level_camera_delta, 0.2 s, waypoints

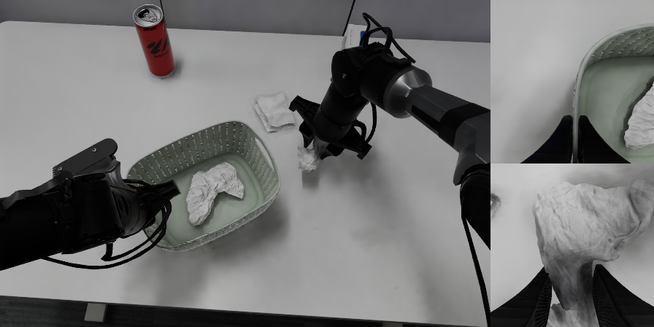R 129 620 346, -10 99 4, 79 10 -61, 28. L -155 555 201, -3 94 34, 89 -14 44, 3. Camera 678, 0 89 45, 100 0 0

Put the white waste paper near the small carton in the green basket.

R496474502502504505472 L500500500499499500497
